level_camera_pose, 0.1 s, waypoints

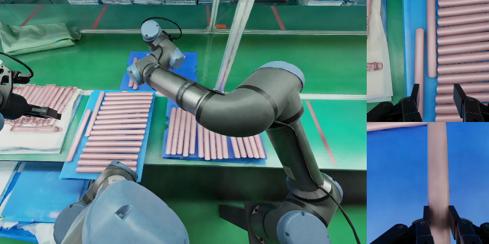R -102 618 689, 8 91 40, 98 0 -20, 25. L -483 465 270, 2 95 30, 100 0 -8, 44. Camera 733, -1 89 46, 100 1 0
R474655422508591540598500480025 L379616317502595530600500492044

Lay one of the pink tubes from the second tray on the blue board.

R469671434502591541600500495000 L367632313503598521600499490044
